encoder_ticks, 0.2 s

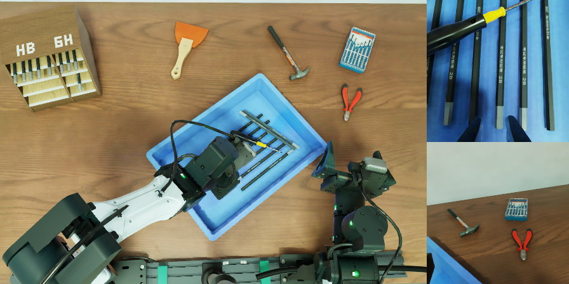R joints -2 0 0 -6 10 7, 236 -293 177, 97 -20 -12, -21 -97 -10, 99. L joints -52 93 42 -2 3 3, 239 -47 55, 35 -47 -81, -80 -59 0, 18. Camera 30 30 885, 32 -4 -95, -3 -100 3
2028,2049,2053,1981,2159,2124,99,1459,3102,2526,2027,2078,2081,18

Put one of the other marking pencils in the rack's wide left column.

2028,2049,2053,1981,2159,2124,99,1453,3109,2514,2035,2068,2074,17
